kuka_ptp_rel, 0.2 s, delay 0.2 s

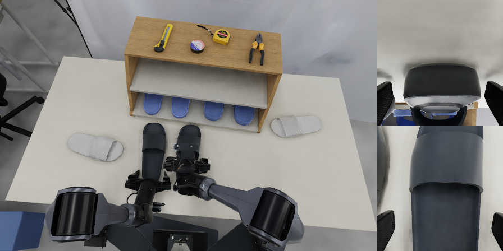R joints 59 106 -57 -43 39 95, 234 -1 61, 51 2 -86, 4 -100 0, 99. L joints -86 101 -19 80 45 20, 176 132 21, 71 4 -71, -5 100 0, 98. Camera 2 -4 893, 42 1 -91, 8 -100 3

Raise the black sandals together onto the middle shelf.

R: PTP_REL {A1 -0.03, A2 2.19, A3 0.70, A4 -3.32, A5 -1.87, A6 3.91}
R: GRIP(99.1)
L: GRIP(99.0)
